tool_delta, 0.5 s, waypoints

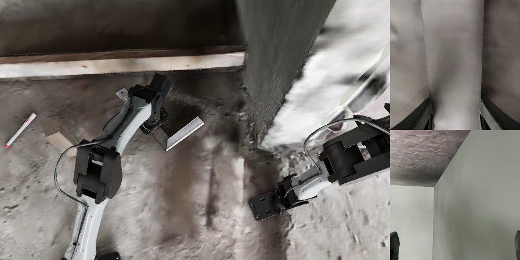R 496 745 383, -28 54 79, -94 1 -34, 98. L -151 955 445, -12 98 14, 76 0 65, 39. Camera 969, 0 91 41, 100 0 0

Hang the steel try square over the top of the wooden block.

R500500500 L497487473500500500461
